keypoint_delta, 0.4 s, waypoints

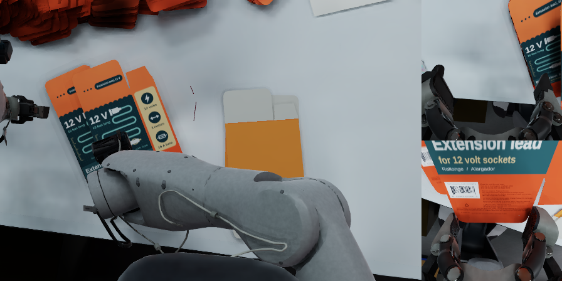R -126 1251 103, 2 100 -1, 93 -1 37, 93. L -368 1195 265, -1 99 15, 100 1 0, 112. Camera 1316, 0 98 17, 100 0 0

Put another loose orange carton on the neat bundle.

R453530509508497492482503495 L500500500504500500495500500
